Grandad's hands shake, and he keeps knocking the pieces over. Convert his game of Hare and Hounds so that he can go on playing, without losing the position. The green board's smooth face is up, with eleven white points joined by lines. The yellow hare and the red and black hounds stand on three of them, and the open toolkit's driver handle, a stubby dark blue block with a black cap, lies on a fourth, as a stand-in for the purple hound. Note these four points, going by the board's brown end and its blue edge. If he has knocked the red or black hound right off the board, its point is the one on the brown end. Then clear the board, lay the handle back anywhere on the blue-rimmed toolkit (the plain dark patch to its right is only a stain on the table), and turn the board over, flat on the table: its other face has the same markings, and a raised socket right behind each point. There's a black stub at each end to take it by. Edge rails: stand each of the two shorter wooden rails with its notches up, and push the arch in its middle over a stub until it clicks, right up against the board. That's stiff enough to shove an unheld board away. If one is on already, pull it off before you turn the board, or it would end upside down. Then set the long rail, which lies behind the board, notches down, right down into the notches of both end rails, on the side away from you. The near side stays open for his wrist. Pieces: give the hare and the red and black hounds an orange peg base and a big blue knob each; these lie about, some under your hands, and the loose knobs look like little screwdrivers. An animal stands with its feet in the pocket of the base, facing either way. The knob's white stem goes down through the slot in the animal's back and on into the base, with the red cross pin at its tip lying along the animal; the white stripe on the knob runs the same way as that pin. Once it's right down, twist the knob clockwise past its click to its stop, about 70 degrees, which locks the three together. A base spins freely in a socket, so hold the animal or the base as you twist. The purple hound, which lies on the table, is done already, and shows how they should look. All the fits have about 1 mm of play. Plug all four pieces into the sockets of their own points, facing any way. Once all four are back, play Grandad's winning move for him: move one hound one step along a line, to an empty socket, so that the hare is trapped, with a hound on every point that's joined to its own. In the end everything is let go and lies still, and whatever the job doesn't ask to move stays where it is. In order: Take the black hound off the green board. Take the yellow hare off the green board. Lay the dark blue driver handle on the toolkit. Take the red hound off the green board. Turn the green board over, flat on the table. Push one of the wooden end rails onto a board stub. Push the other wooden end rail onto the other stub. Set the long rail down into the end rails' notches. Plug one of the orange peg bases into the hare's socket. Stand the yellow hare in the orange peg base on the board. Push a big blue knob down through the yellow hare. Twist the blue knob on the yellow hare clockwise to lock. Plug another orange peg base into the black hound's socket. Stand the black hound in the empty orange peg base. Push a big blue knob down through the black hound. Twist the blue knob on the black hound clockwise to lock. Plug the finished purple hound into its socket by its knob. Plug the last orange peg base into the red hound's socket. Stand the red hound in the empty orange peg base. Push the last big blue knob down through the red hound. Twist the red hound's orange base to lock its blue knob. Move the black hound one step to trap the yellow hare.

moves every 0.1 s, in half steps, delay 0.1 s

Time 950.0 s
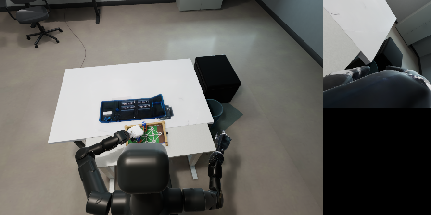C555 R607776389483536592555426539025e582780281 L462782378498600501577501564030e392748332

L500504500
L500504500
L500504500
L499504498
L499504498
L497504499
L497504499
L499504498
L499504498
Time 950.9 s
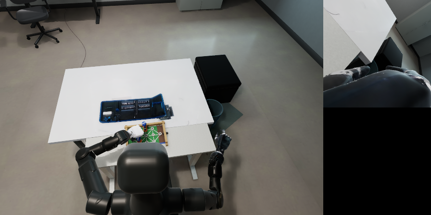C555 R607776389483536592555426539025e582780281 L462782378498600501577501564030e392748332

L499504498
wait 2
R472504496498494494525
R448506493493488488525
R417512487484474472514
R404518481477466460500e508496467
R395516476479462455500e507498469
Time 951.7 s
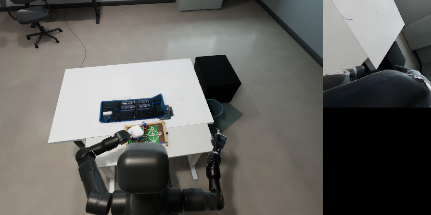C555 R596776388478545586538423550046e583780279 L462782378498600501577501564030e392748332

R389514476483462459500
R378520477486462465500
R378516477487466469500
R374514476490468471500e479514496
R372512477493468473500e468522500
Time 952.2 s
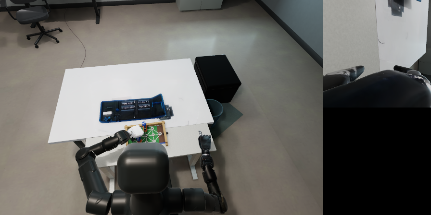C555 R569780382473565572494425566046e584779274 L462782378498600501577501564030e392748332

R370514478495468478500
R368514479496468480500
R368512479498470479500
R367508481500470478500
R364506480501470480500
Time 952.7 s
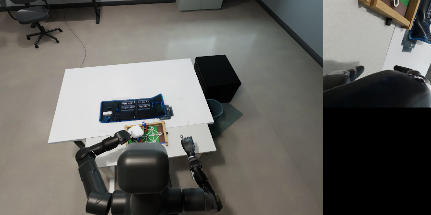C555 R540784377473574562461433563046e578783277 L462782378498600501577501564030e392748332

R365506482501472482500e448522532
R365506482503472481500e441524535
R362506481503472481500
R362506481504474479500
R361504483508474477500
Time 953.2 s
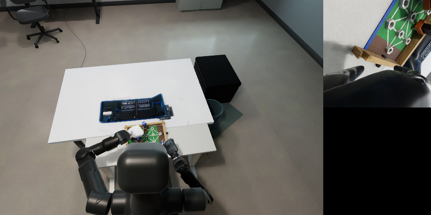C555 R510788372477579557435444551046e567787284 L462782378498600501577501564030e392748332

R359506482510474472500
R361508483513476469500
R373506485521478461500
R387506488527478454500
R407506489529478449500
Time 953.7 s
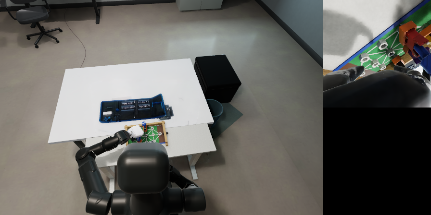C555 R481791368491576564412463532046e551789294 L462782378498600501577501564030e392748332

R421504491531480448500
R428506497535482449500
R428512499535482449500e464472575
R445522509522486465500e478470572
R466518527515490483500
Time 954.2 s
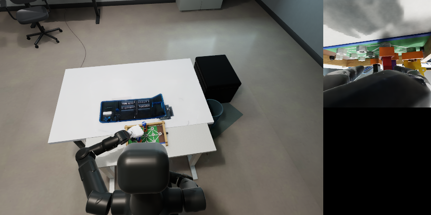C555 R465796366511557582401500513046e542786306 L462782378498600501577501564030e392748332

R486508525508498494500
R492502507
R493496499
R492496497
R495498498
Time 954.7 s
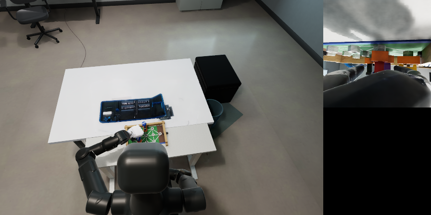C555 R463798370513552584401505512046e540784311 L462782378498600501577501564030e392748332

R495498498
R496496500
R497498499
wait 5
R502514510501504502500
R502526521502508504500
R504534526502510504500
R503532523502510504500e487494510
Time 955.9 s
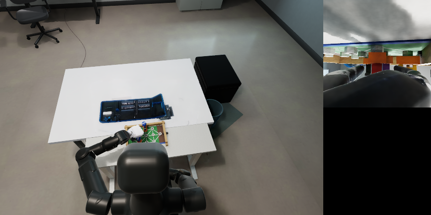C555 R462799373513550585401502514046e539784311 L462782378498600501577501564030e392748332

R504524516501508502500e491492515
R501516513500504500500
R502504510
R502502504
R501502502
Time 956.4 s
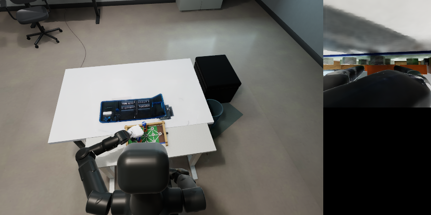C555 R463804375516550585402501518046e537783312 L462782378498600501577501564030e392748332

hold
R501502502500502500468
R500500500500502500468
R500500500500500500484
R500500500500500500494
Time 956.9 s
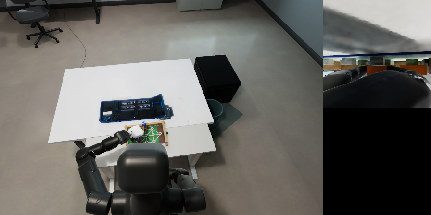C555 R463804376516550585402500518027e537783312 L462782378498600501577501564030e392748332

R501500502500500500494
R501500502500500500494
R500500500500500500504
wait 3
R503500501500494500500 L499502498498504501500
R503500501500488500500 L499502498498506501500
R503500501500478500500 L499502498498510501500
R503498503502470499500 L499502498498514501500
R505498502501466497500e554474536 L499502498498516501500
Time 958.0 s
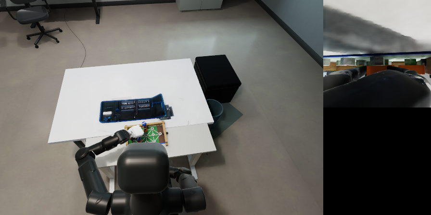C555 R463804376507551586400500509027e541782314 L462782378497600502580501560030e392747332

R506498504501466497500 L499500498497516499500
R506500504501468497500 L499500498497518499500
R506500504502468499500 L501502497498518501500
R506498504502468499500 L501502497498516501500
R506498504501468497500 L499500498498516501500
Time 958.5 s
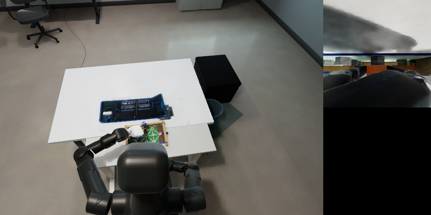C555 R464804376483551584402499481027e552776321 L462782379498600502588501548030e390745332

R506498504503468497500 L499500498500516500500
R504498505504468498500 L499502498500516500500
R504498505502468499500 L500500500500516500500e493468509
R504498505500468500500 L500500500500516500500e495460513
R505498507502468499500 L498502501499516503500
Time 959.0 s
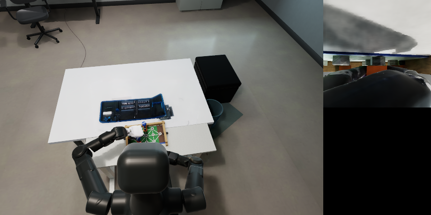C555 R465804376461551577411499455027e558770327 L462782378498600502593501536030e389741333

R505498507502468499500 L501500502499516503500
R505498507501468497500e493486516 L501500502501516502500
R505498507501470497500e486488514 L500500500501516502500e499460513
R502500506500476500500 L500500500501514502500e500454515
R499498503502480499500 L497500499502514504500
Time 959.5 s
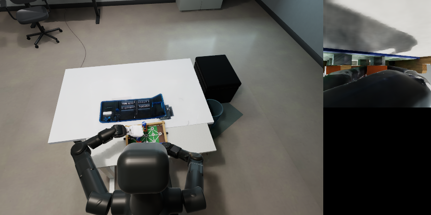C555 R465804377441551563427499432027e557766332 L462783379499600502597500524030e389735335

R499498503502490499500 L500500496502510504500
R499496503
Le502488504
Le502488504
R499500503500500500522 L499500498501504502524
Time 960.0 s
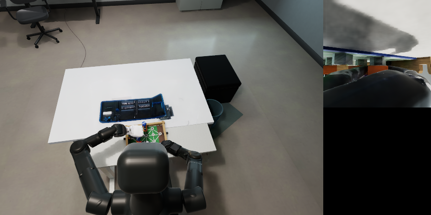C555 R465804377438551559431500428027e555765334 L462783379499600502598501521030e389732336

R499498503501500502522 L501500497500502500524
R501500502500500500513 L502498499500502500514
R498502496500500500505 L507486506
L505486507
L504488505
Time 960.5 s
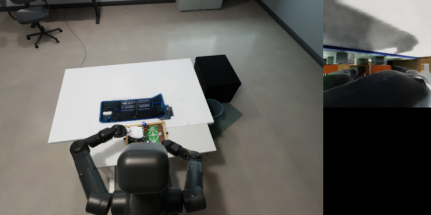C555 R465804377438551560431500428039e555764334 L461785378497600500598503519044e389731336

L503492503
hold
hold
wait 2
R518480491 L500474500500500500510
R532460478 L501448502502500499510
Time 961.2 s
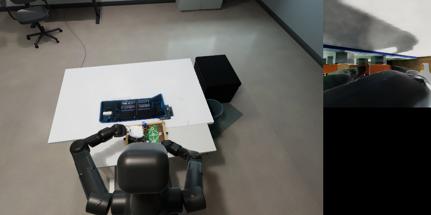C555 R465803377437550560431500428039e557764333 L461783378497600501598503519046e389730336

R576458484488512513500 L502434527520484496507
R609468496478528526500 L504438552537466496500e485470495
R620486503470542532500 L506458562527452491500e501492502
R613498501465548532500 L509476565511446485500
R617498500465550530500e568540392 L512488566498442479500
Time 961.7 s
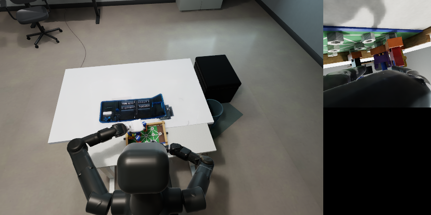C555 R482793375440548564421476444040e574765323 L463770388500598517590492544051e389726337

R626494500465550530500e564534387 L516498560490444476500
R639498501466550527500 L517504551482446471500
R641500501470548521500 L517504547476448469500e549554514
R640494505475546519500 L515508537470452469500e552556511
R639490506477544518500 L518512527466454469500
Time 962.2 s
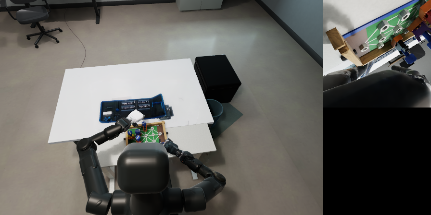C555 R510788378456553573417446489040e588770302 L465768403515598510556484581051e399735341

R639492508479544517500e532500415 L517518519461456468500
R639490508481544517500e522504417 L521520515460458465500e597592499
R636496505481542521500 L528540504469474472500
R631496503482540520500 L531552496480490482500
R633490508484542519500 L516538496491498495500
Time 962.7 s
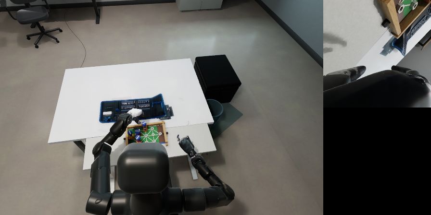C555 R542784381473559576431433528040e595769285 L467771408536593491525499597051e414750341

R634486510487542521500e504502453 L506516500e521524493
R634486510489540522500e496510458 L502504499e521522493
R631490509490540528500 L507504495
R627494510490538532500 L505508496
R630488511492538533500 L501506497
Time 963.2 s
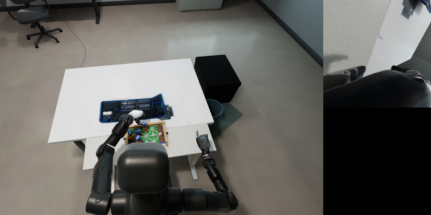C555 R574780385486563576462425554040e596769277 L469774408537592490525501597051e418754340

R615486511498538542500e474524495
R594486509503538550500e457540500 Le516514496
R565496506512534560500 Le519516494
R552500507514532561500 L506502498
R551496507518530560500
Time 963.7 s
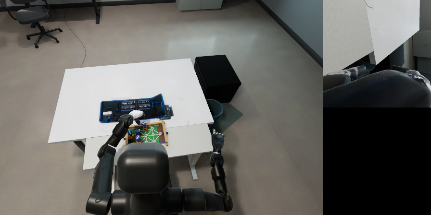C555 R598777387484556581513420558040e590775277 L469775408538592490525501597052e420756340

R547490509522528560500e429546531
R538494508521522545500e435540531 L496498502
R521498509516516534500
R505500507509506518500 Le514510497
R502496504505502507500 Le514510497
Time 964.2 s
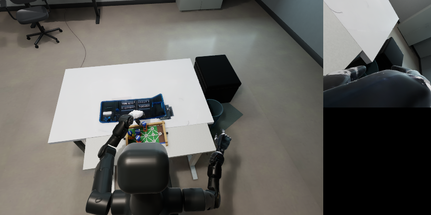C555 R607776389482537591553426541040e578782282 L469774408537592490524501597052e421756340

R504498500 L504502498
R504496500
R503496501
R503496501
hold
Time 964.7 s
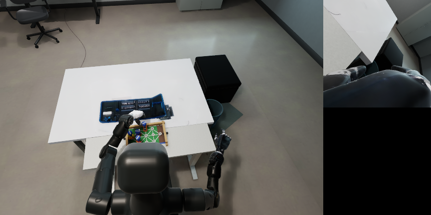C555 R607776389482536591555426540040e577783282 L469775408538592489525501597052e422757339

hold
hold
hold
L504516498
L507530497
L511540495
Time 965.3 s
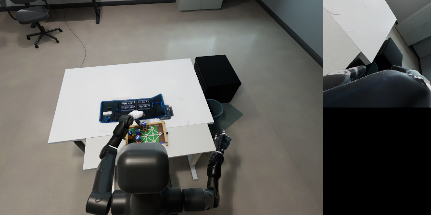C555 R607776389482536592555426540040e577783282 L469776408537592489525502597052e423758339

L511540495
L509530496
L506520498502500499500e518522486
L503508501e516516491
L507504497
